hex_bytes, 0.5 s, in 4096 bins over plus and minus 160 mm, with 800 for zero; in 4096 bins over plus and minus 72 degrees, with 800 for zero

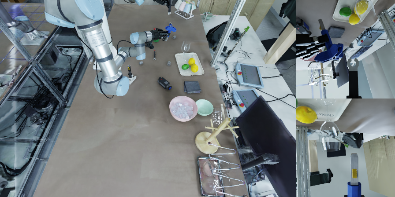R 159 700 1138, 85 18 50, -48 -12 87, 20. L 155 528 1227, 51 46 -73, 86 -21 47, 13. Camera 1009, 0 82 58, 100 0 0

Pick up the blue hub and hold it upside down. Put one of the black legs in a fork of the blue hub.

7BA88087F7DE7DB7ECFEB8877A990581C7BA746FEB
